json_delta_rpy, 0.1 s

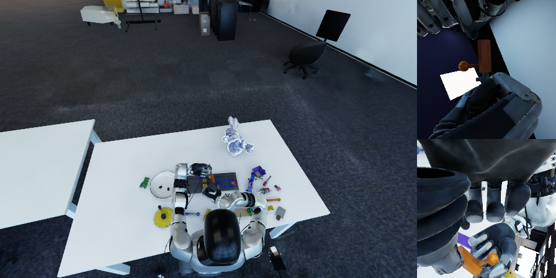R 284 2 180, 96 -18 -23, -4 -86 51, 34, tips 5 -73 136, 5 -120 134, 13 -77 86, 28 -80 86, 39 -82 70. L 364 5 201, -28 -88 38, 50 -47 -73, 7, tips 10 82 130, 5 102 129, 10 78 85, 25 81 82, 38 84 71. Camera -129 50 1011, 66 -4 -75, -4 -100 2

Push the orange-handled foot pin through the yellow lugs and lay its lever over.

{"right": {"position": {"x": 3.4, "y": -0.4, "z": -0.4}, "grip": 0.37}, "left": {"grip": 0.00}}
